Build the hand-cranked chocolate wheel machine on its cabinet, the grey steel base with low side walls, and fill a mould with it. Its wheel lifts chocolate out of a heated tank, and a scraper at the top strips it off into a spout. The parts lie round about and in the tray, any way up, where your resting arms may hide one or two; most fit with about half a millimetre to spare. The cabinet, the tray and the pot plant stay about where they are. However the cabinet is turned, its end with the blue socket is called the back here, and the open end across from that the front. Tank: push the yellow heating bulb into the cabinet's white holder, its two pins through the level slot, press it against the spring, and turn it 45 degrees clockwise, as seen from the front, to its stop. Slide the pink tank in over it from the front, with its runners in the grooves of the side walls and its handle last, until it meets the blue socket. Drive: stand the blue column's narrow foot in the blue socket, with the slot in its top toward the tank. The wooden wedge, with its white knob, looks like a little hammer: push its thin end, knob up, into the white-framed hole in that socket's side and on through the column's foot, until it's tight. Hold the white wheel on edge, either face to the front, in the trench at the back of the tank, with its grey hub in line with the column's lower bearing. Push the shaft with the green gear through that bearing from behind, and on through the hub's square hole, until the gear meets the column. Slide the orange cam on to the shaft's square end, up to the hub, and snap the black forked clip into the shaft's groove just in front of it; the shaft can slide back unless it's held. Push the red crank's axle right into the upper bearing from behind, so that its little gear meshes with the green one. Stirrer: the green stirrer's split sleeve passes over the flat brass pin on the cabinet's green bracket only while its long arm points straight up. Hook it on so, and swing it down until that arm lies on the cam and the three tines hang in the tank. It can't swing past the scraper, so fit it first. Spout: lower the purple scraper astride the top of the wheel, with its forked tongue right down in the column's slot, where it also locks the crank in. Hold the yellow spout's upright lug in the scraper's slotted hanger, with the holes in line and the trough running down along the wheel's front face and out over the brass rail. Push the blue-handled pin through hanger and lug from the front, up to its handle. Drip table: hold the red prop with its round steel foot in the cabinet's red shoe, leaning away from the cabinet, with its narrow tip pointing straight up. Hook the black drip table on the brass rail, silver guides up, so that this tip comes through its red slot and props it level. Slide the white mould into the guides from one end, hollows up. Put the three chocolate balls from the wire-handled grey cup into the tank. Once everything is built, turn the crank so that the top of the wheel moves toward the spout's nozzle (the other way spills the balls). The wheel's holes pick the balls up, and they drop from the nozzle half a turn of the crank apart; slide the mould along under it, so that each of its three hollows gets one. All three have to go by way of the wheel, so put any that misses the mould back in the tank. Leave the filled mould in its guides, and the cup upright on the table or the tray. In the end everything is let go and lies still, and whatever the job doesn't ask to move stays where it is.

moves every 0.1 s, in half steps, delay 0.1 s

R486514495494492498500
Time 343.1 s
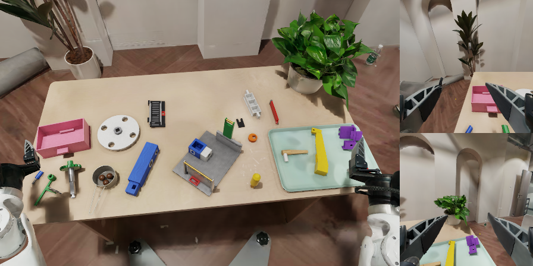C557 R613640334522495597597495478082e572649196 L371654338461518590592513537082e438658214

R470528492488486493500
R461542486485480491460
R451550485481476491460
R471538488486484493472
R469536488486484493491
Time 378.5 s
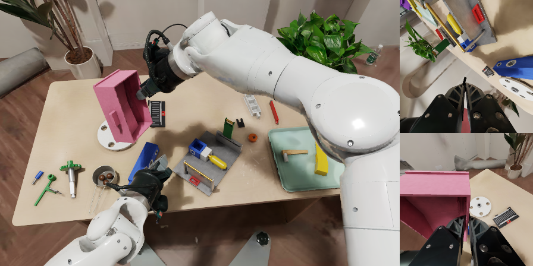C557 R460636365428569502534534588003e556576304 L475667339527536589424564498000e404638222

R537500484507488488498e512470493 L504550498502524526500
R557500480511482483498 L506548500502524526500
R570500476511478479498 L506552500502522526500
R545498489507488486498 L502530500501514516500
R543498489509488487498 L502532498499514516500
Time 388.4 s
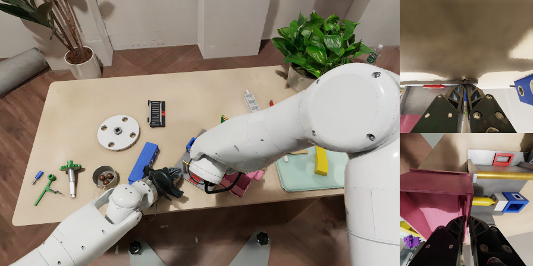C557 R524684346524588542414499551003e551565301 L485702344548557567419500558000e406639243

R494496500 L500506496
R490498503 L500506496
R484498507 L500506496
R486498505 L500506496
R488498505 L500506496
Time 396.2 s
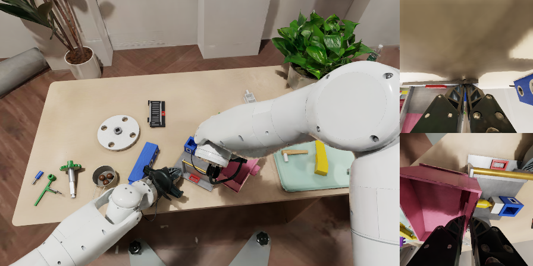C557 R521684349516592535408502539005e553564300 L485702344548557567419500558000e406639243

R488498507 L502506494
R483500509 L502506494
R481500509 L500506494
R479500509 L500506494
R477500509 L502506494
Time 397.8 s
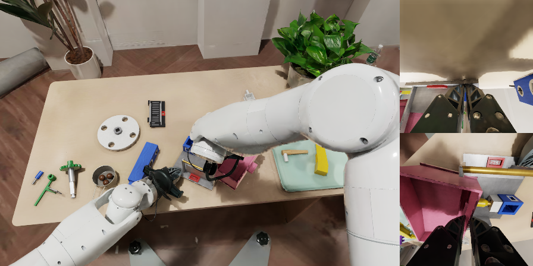C557 R519684352517592536408502539005e551565301 L485702344548557567419500558000e406639243

R503502490498500504495 L502506494
R507502490 L502506494
R511502489 L502506494
R513504489498502500495 L502506494
R515504491496504500496 L502506494
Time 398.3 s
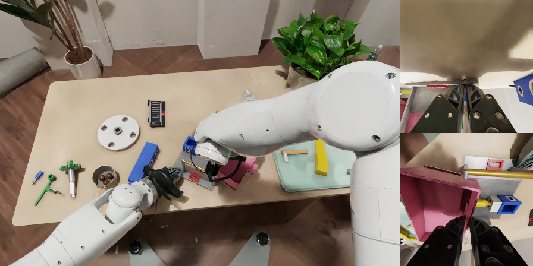C557 R520684351515592536408500539005e554564300 L485702344548557567419500558000e406639243

R515504491496506500496 L502506494
R514504493 L502506494
R514504493498504500496 L502506494
R516504493498504500496 L502506494
R514504493 L502506494
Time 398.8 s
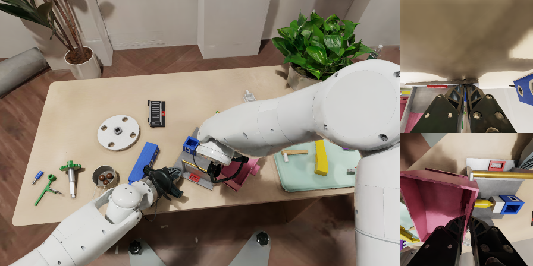C557 R522684349514593534409499541005e555563300 L485702344548557567419500558000e406639243

R510504497 L502506494
R508502497 L502506494
R508502497 L502506494
R508502499 L502506494
R508504499 L502506494
R506502498 L502506494
R504502500 L502506494
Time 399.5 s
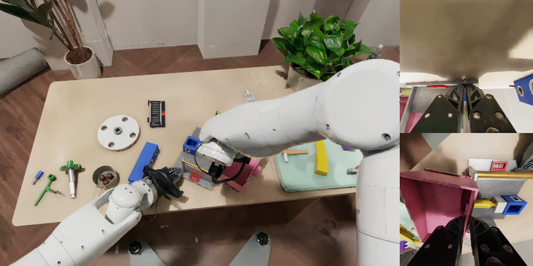C557 R523684349515593533409499542004e556563300 L485702344548557567419500558000e406639243

L502506494
L502506494
L502506494
L502506494
R500500500494496500497 L502506494
R500500498490490499497 L502506494
R500498500490488499497 L502506494
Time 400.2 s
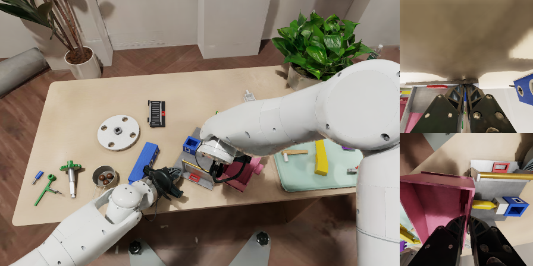C557 R523684348515594531408501540004e556563300 L485702344548557567419500558000e406639243

R500498500490486499497 L502506494
R502494506496492500497 L502506494
R502496506 L502506494
R500496504 L502506494
L502506494
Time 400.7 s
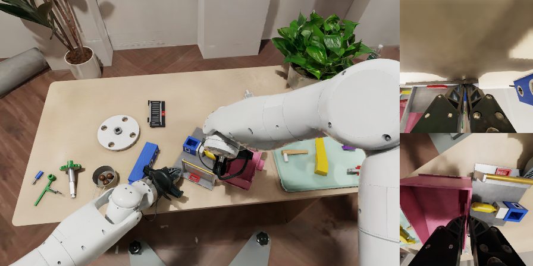C557 R523684348513596526406504533003e557563300 L485702344548557567419500558000e406639243

L502506494
L502506494
L502506494
L502506494
L502506494
L502506494
R498500500502506504498 L502506494
R498500502504512506498 L502506494
R494502500502508504498 L502506494
R492504500 L502506494
R492502500 L502506494
R492502500 L502506494
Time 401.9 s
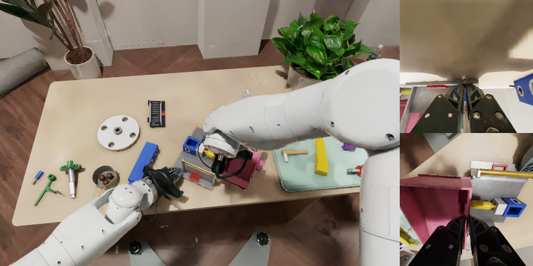C557 R523684349512595528408501538003e558563300 L485702344548557567419500558000e406639243

R490502499 L502506494
R490502501 L502506494
R488502501 L502506494
R486502501 L502506494
R484502503 L502506494
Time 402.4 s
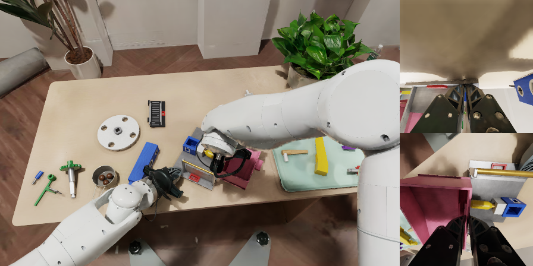C557 R522684350513595527408502539003e557564301 L485702344548557567419500558000e406639243

R500500500500500500498 L502506494
R500500500 L502506494
L502506494
L502506494
L502506494
R496500502500506502498 L502506494
R494502502502510504498 L502506494
R494502498502506504498 L502506494
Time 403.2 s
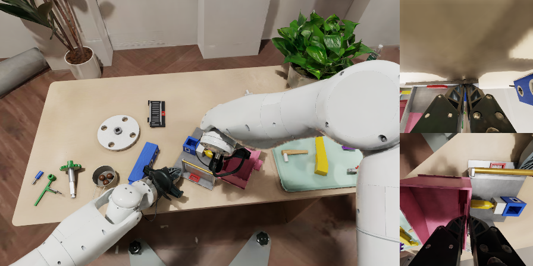C557 R522684350513595527409501541003e556564301 L485702344548557567419500558000e406639243

R496502496 L502506494
R496502494 L502506494
R496502494 L502506494
R496502494 L502506494
R494502494 L502506494
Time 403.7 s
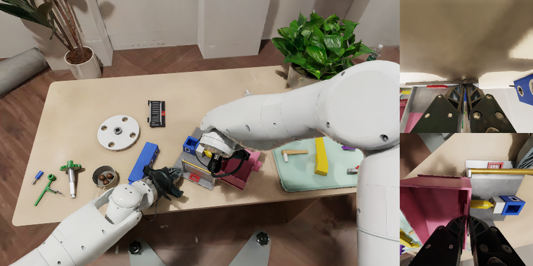C557 R522684350513595528410500543003e557564301 L485702344548557567419500558000e406639243

R494502494 L502506494
R496502494 L502506494
R496502494 L502506494
R496502494 L502506494
R498500496 L502506494
L502506494
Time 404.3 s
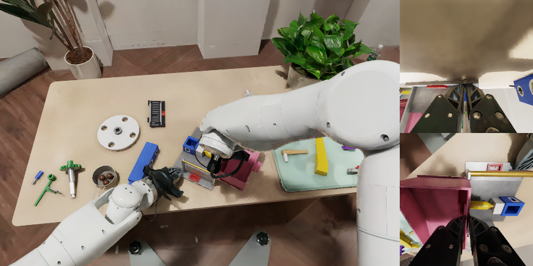C557 R521684349512595527410499543003e557564301 L485702344548557567419500558000e406639243

L502506494
L502506494
R496500500 L502506494
R494500502 L502506494
R492500501500496500498 L502506494
R494502502 L502506494
R492502503 L502506494
R490502505 L502506494
R500500500 L502506494
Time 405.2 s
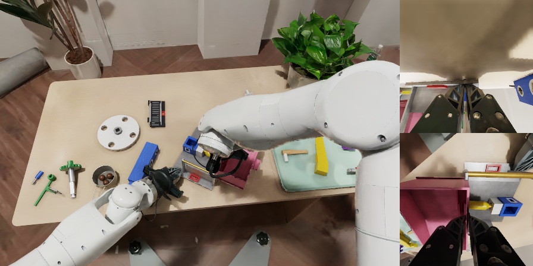C557 R520684350512595527409500542003e556564301 L485702344548557567419500558000e406639243

R500500500 L502506494
L502506494
L502506494
L502506494
L502506494
R500500502500502500498 L502506494
R500502504500504502498 L502506494
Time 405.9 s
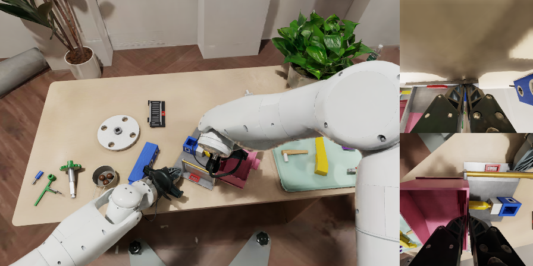C557 R520684350512595528409499542003e556564301 L485702344548557567419500558000e406639243

R500502504 L502506494
R498500506 L502506494
R496502506 L502506494
R494502506 L502506494
R500500500 L502506494
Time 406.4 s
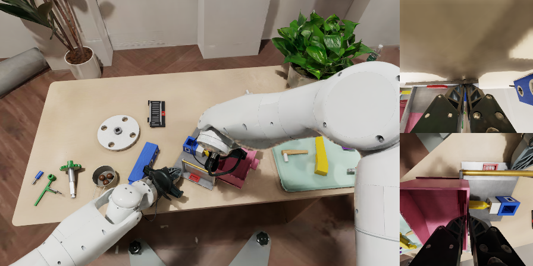C557 R519684350511596527410499543003e556565301 L485702344548557567419500558000e406639243

R500500500 L502506494
L502506494
L502506494
R500500496500502500498 L502506494
R500500492500506500498 L502506494
R499500490500506500498 L502506494
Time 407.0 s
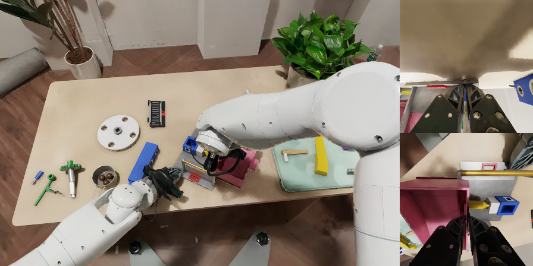C557 R519684350512595528410498544003e556565301 L485702344548557567419500558000e406639243

R499500488498506500498 L500506494
R499500488498506500498 L500506494
R497500488500506500498 L500506494
R497502488500506500498 L500506496
R497500488500506500498 L500506496
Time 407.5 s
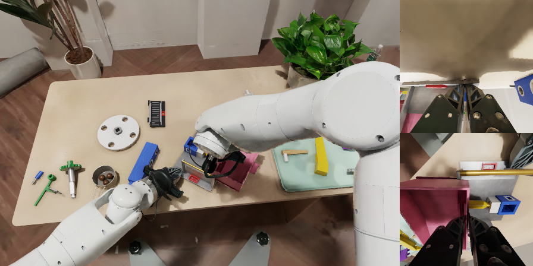C557 R519684348514595527413499550003e556565301 L485702344548557567419500558000e406639243

R497500488500506502498 L500506496
R497500490498506502498 L500506496
R497500488498506502498 L500506496
R497500488500506500498 L500506496
R497502488500506500498 L500506496
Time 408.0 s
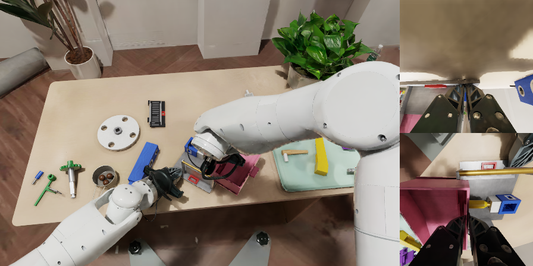C557 R520684347516595526417499555003e556565301 L485702344548557567419500558000e406639243

R495502488498504502498 L500506496
R495502488498504502498 L500506496
R495502484498506502498 L498506496
R495502488 L498506496
R495502492 L500506496
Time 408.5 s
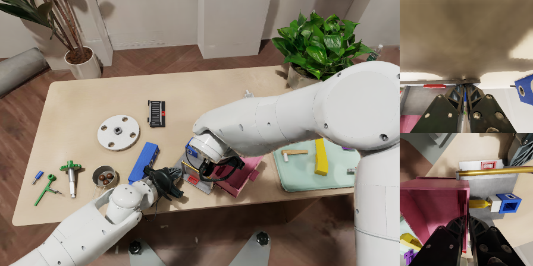C557 R520684345517595526419498559003e556565301 L485702344548557567419500558000e406639243

R495502492 L500506496
R495502492 L498506496
R494502494 L498506496
R494502494 L500506496
R494502494 L500506496
R494502494 L498506496
R494502496 L498506496
R496502498498496500498 L500506496
R496502500 L500506496
R496502502500496502498 L498506496
R498502504500494502498 L498506496
R500502504 L500506496
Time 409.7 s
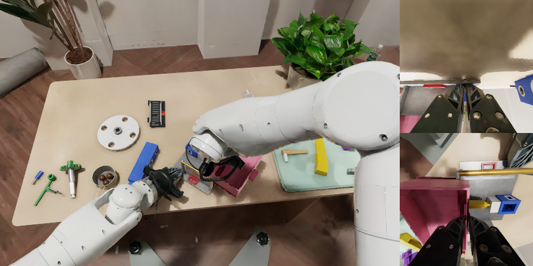C557 R520684345516595525418498557003e556565301 L485702344548557567419500558000e406639243

R502502504500496500498 L500506496
R502502506 L498506496
R502502506 L498506496
R500502506500498500498 L500506496
R500502506 L500506496
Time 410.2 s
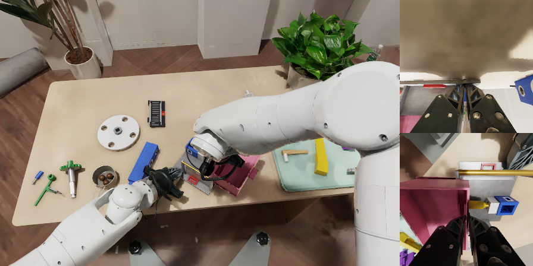C557 R519684346515596525416498555003e556565301 L485702344548557567419500558000e406639243

R500502506 L498506496
R502502506 L498506496
R502502506 L500506496
R502502506 L500506496
R502502506 L498506496
R502502506 L498506496
R502502506 L500506496
R502502506 L500506496
R502502506 L498506496
R502500504 L498506496
L500506496
R500500502500500500498 L500506496
L498506496
R500500502 L498506496
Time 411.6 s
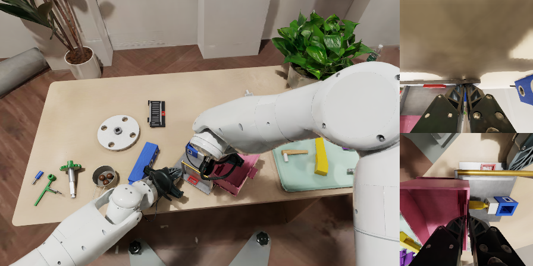C557 R518684346515596525416499554003e555565301 L485702344548557567419500558000e406639243

R500500500 L500506496
L500506496
L498506496
L498506496
L500506496
L500506496
L498506496
L498506496
L500506496
L500506496
L498506496
R498500502 L498506496
R496498504 L500506496
R496498504 L500506496
R496500506 L498506496
R492500507 L498506496
R487498509 L500506496
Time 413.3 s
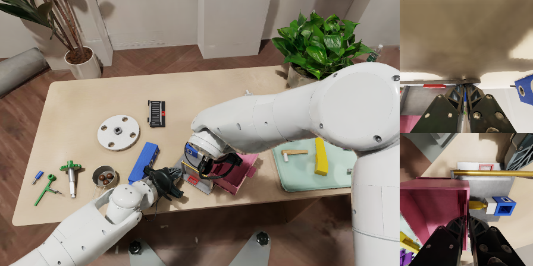C557 R517684347515596525416499554003e555565301 L485702344548557567419500558000e406639243

R490498507 L500506496
R492500507 L498506496
R489500509 L498506496
R492500507 L500506496
R490500507 L500506496
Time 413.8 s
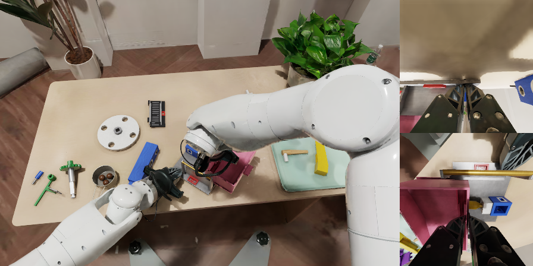C557 R515684348515596525416499554003e553567302 L485702344548557567419500558000e406639243

R488500507 L498506496
R490500507 L498506496
R490500507 L500506496
R487500509 L500506496
R490500507 L498506496
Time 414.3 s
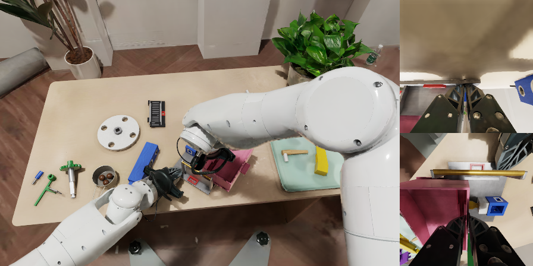C557 R513684350515596525416499554003e551568302 L485702344548557567419500558000e406639243

R488500507 L498506496
R485500509 L500506496
R488500507 L500506496
R488500507 L498506496
R485500509 L498506496
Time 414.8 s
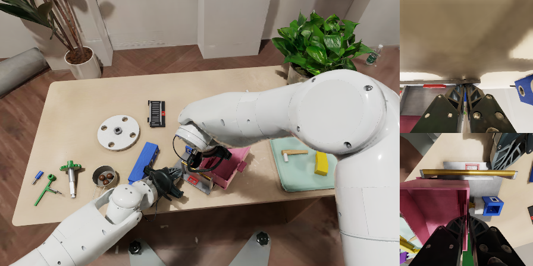C557 R510684351515596525416499554003e549569302 L485702344548557567419500558000e406639243

R488500507 L500506496
R488500507 L500506496
R485500509 L498506496
R487500509 L498506496
R487500509498498502498 L500506496
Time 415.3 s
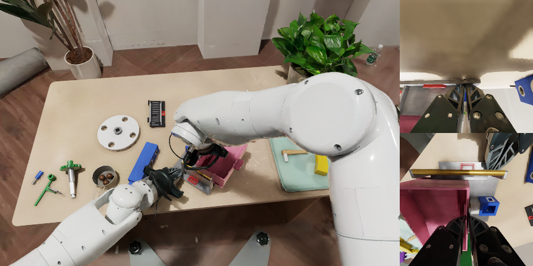C557 R508684353515596524416500554003e547570302 L485702344548557567419500558000e406639243

R485500509 L500506496
R488500507 L498506496
R488498507 L498506496
R487498509 L500506496
R487500509 L500506496
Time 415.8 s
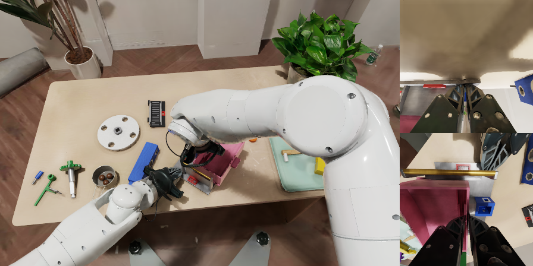C557 R506684354515596523416500554003e545572302 L485702344548557567419500558000e406639243

R487500509 L498506496
R485498509 L498506496
R487498509 L500506496
R490500507 L500506496
R492500507 L498506496
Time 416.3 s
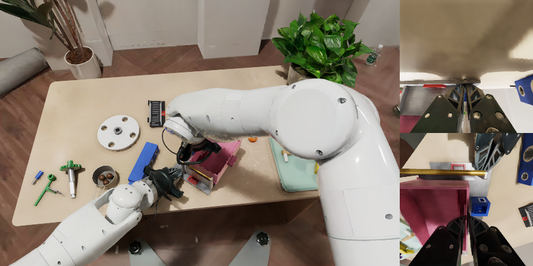C557 R503684356515596523416500554003e543573303 L485702344548557567419500558000e406639243

R492498507 L498506496
R492498505 L500506496
R492498505 L500506496
R490498507 L498506496
R492498505 L498506496
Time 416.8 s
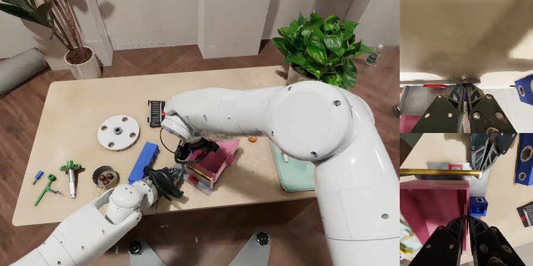C557 R502684357515596523416500554003e542574303 L485702344548557567419500558000e406639243

R494498504 L500506496
R496498504 L500506496
R496498504 L498506496
R496498504 L498506496
R496498504 L500506496
L500506496
L498506496
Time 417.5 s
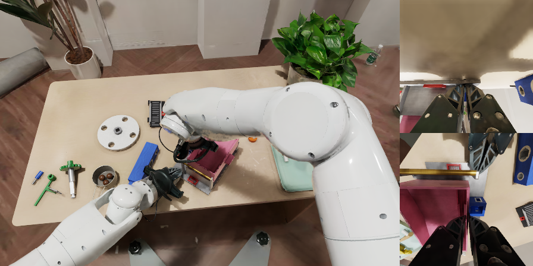C557 R501684357515596523416500554003e542574303 L485702344548557567419500558000e406639243

L498506496
R498500502500500500514 L497494492
R500500502500500500513 L493484488
R498480494500500498509 L493474488
R501464486 L494466494
R495446488 L491458489498498502500
R497440488 L487450485494494504500
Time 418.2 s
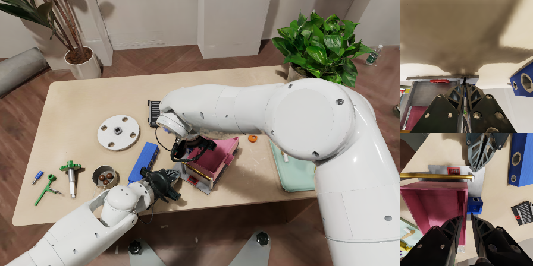C557 R500679356514596524415500553014e542571302 L483699341547559566419500558000e403635241

R511442491 L477444487490490505500
R529444492 L465444484486488507500
R552458497 L448454491488486507540
R566470502e563474494 L440464494488486507540
R566480502e560484496 L442474496488488507540
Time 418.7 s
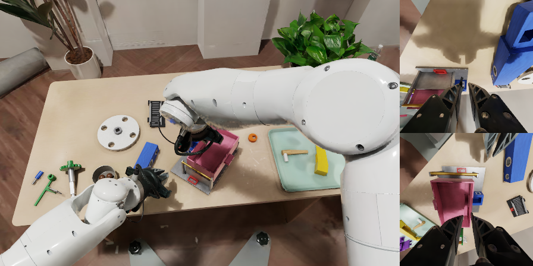C557 R505666354514596524415500553014e549561299 L472689336536571561413502549021e397628238

R564484500 L444478499488488507527
R570486502 L440484498486488507514
R578486505 L440482502488488507500
R578486505 L447488509490488507500
R578486505 L455496511492490507500
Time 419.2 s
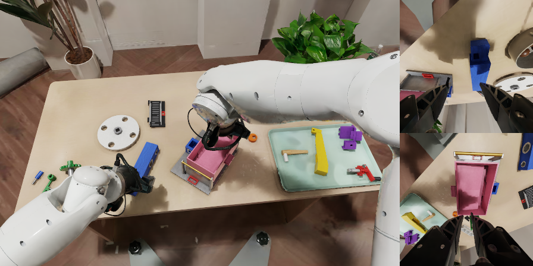C557 R522662355514596524415500553014e563557297 L457687334524581553408502538058e394623237

R578488503 L459500509492492505500e493482514
R578488503e563496482 L479508515494492504500e501494522
R578488505e563500482 L493518518494492506500
R568490502 L507520512494496502500
R560492500 L505506510
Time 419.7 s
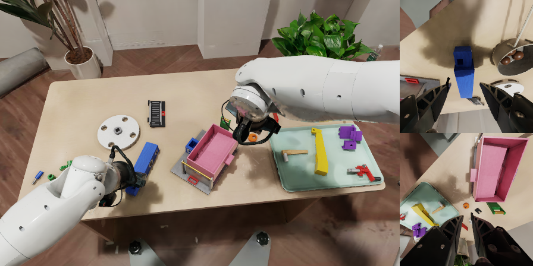C557 R540659357515596524415500553014e576554292 L450691337515586548405500531058e394622241

R550494501 L502498506e495486514
R540496500 L502496504e493480514
R532496498 L498496502
R524498498 L502496502
R520500499 L502494504
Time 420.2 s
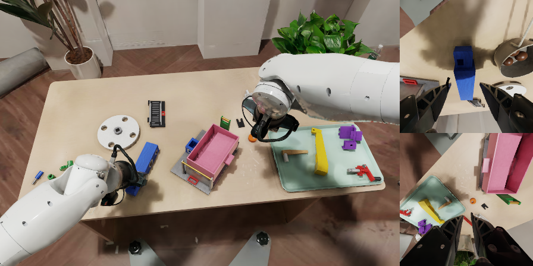C557 R549657358515596524415500553014e582554289 L450691337515587547405500531058e394621243

R520500497 L502496502e495484512
R520498497 L502496502e493482512
R520500497
R520500499e518506495
R518500497
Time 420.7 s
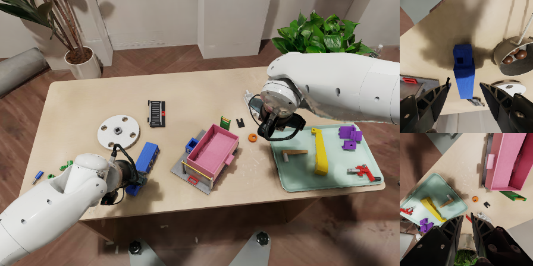C557 R553656358515596524415500553014e585553288 L451691337515587548405500531058e394620244

R510502497
R506504496 Le498488508
R504504496 Le498490508
R504504496
R504504496
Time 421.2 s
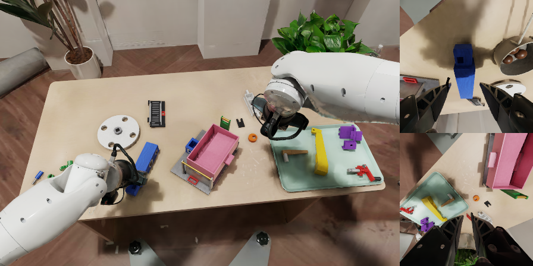C557 R554656358514596524415499553014e586554287 L451691338515586548405500531058e393618244

R504502496
R504502498
hold
hold
hold
